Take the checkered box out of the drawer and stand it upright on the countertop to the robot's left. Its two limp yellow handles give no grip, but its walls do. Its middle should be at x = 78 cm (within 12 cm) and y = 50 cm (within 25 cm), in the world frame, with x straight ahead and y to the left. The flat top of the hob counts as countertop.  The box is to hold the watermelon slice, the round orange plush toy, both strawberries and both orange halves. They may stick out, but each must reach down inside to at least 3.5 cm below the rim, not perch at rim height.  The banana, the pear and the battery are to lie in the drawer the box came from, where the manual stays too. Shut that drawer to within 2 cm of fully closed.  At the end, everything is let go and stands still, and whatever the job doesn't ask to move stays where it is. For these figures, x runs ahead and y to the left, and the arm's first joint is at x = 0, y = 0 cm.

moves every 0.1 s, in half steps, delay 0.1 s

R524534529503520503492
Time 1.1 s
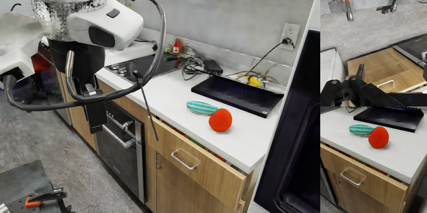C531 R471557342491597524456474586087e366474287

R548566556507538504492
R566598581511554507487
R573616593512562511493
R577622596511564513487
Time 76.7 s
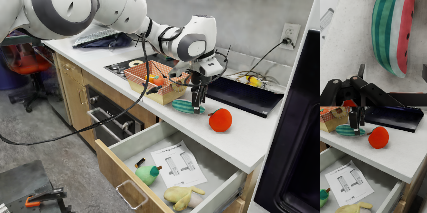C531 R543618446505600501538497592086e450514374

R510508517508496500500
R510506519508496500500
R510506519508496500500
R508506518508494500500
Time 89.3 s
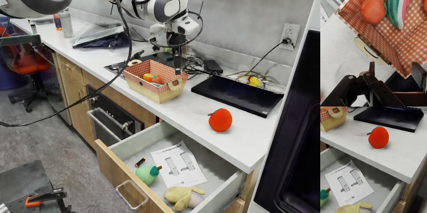C531 R526588469508599512504488599059e441503373

R587504339488494505515
R583500344488494505509
R582498348489492503515
R584496348491492504508
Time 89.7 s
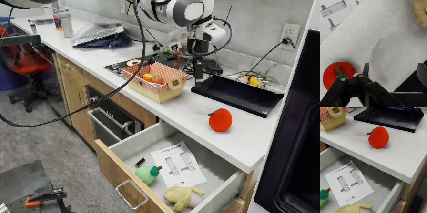C531 R543589441505600507502493600078e447497364

R586496351491492504514
R588496349489492503507
R561496400491494502505
R532496448493496502500
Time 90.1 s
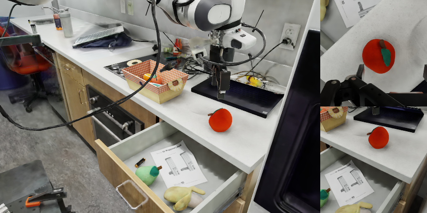C531 R555589420503600504499497600089e451496359

R508496492
R499496510
R501494513
R506494510
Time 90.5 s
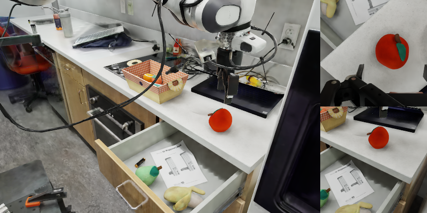C531 R555589418502600503498497600089e452496357

R509494506
R510498502
R510504501
R508508500
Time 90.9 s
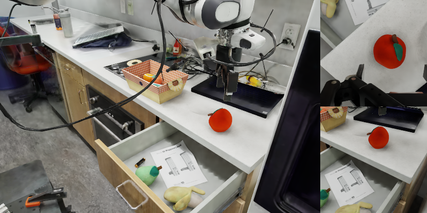C531 R555587419502600502497498600089e452496358

R508508500
R506506501
hold
hold
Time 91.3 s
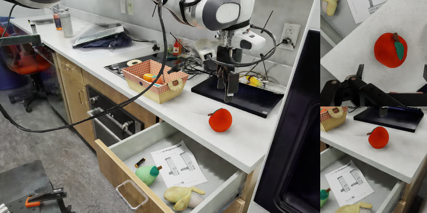C531 R556589419502600501497499600089e453497358

hold
hold
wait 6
R500536508
R501572519
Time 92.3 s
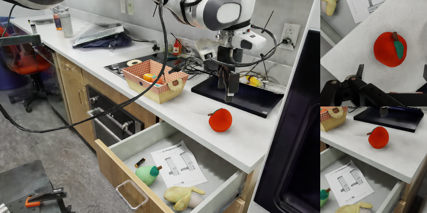C531 R556589419502600501498499600089e454499359

R503606519
R508626517
R514620512
R513606507503502495500
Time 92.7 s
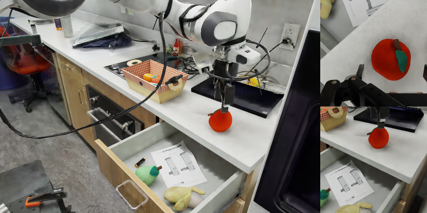C531 R555604421501600499497501600089e456504361

R511578507505502495500
R509556506505502495500
R504532507507502498500
R504516507507502498500
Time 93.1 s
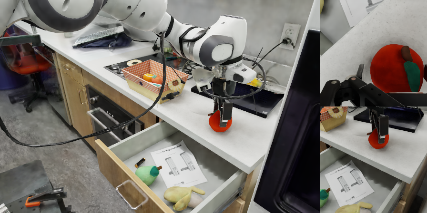C531 R556615421502600499497501600089e458509363

R504506507507502498500
R504504507507502498500
R504504507507502498500
R504504507507502498500
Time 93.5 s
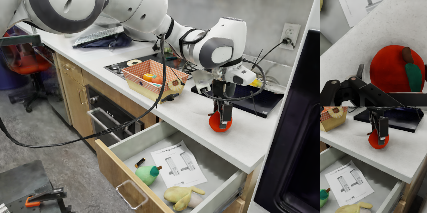C531 R556615421502600499498501600089e458509363

R501504504
R500506502
R498504500
hold
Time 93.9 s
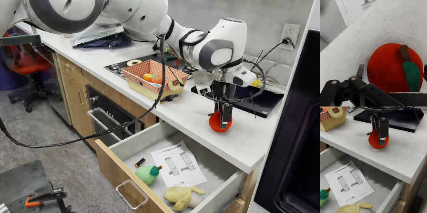C531 R557616422503600502499498600089e458509363

hold
R499496498
R499496498
R499496498
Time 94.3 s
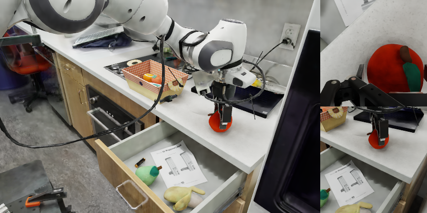C531 R557616422503600502499498600089e458509363

R499496498
R499496498
R499496498
R499496498500500500460
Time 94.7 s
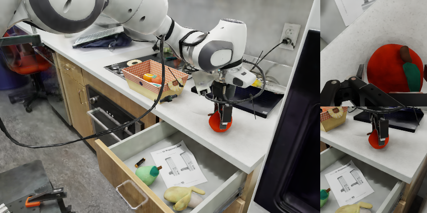C531 R557616422503600502498498600089e458509363

R499498498500500500460
R499500498500500500460
R498502500498500500460
R500504500498500500460
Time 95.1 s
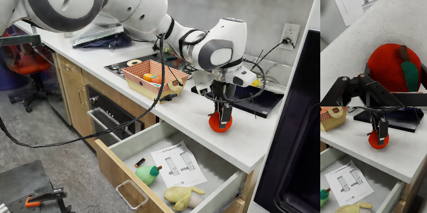C531 R557615421503600502498498600071e457508362

R500504500498500500460
R500502500498500500460
hold
hold
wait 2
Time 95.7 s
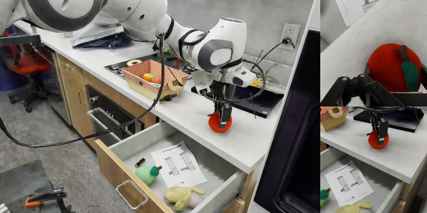C531 R556615421503600502498498600071e457508363

R491458510
R482412520
R471372532
R460344535500500502490
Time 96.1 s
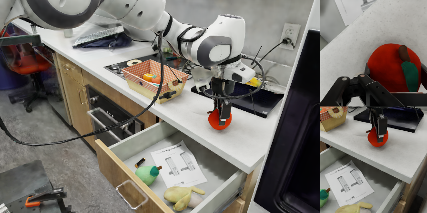C531 R555609424504600503497498600071e455505363

R444346550498494500490
R433362559499486498490
R414402577497476495490
R401438590498468493490
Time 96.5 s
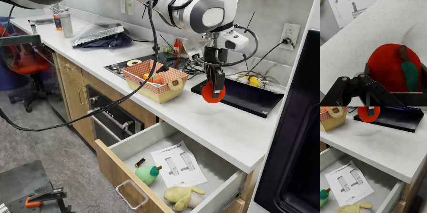C531 R545586437505600505488495599071e447496363

R390472600498462491490
R388492606501456490490
R394500607501452488490
R398500608503450486490
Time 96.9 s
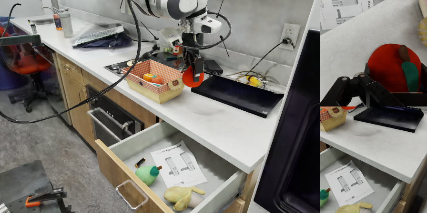C531 R529585454507599507470496595071e441493366

R400498609503450486490
R402494609504450485490
R401494611504450485490
R403494613506450485490
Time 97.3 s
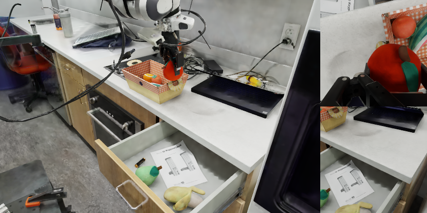C531 R511585472511599512446496584071e435493370

R406496616506450485490
R410500619506450485490
R414504625506450485490
R417504631506450485490
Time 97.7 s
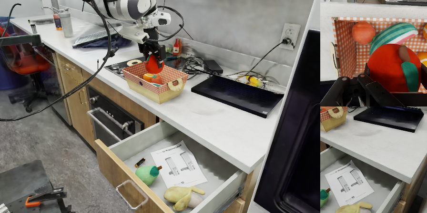C531 R493585489512598517426497568071e430495374

R452502597505466487490
R488500563502480490490
R518496534502492492490
R530494520501496494490
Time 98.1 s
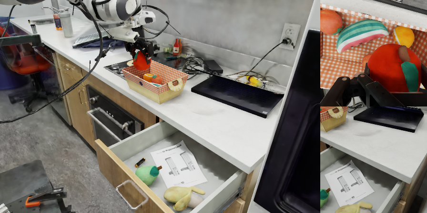C531 R484587499513597520418499557071e427499378

R527492515
R524492512
R516494510
R508498508
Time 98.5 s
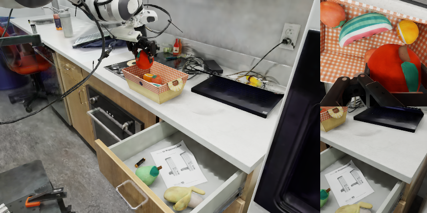C531 R487586500515597521417501556071e428500379

hold
hold
R496500499
R497498497
